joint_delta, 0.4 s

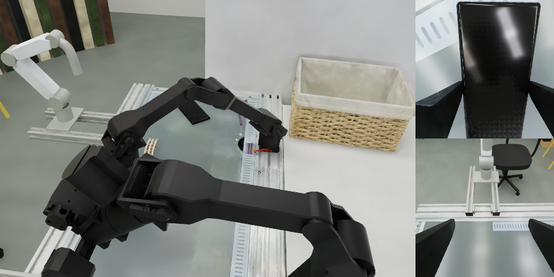R joints -1 70 74 -43 0 0, -354 -302 275, -77 0 -64, 1 100 0, 86. L joints 39 139 119 -70 4 64, -371 15 13, -5 4 -100, 42 91 2, 70. Camera -80 -596 774, -11 76 -65, 99 14 1

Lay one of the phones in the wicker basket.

L500490501491501500459
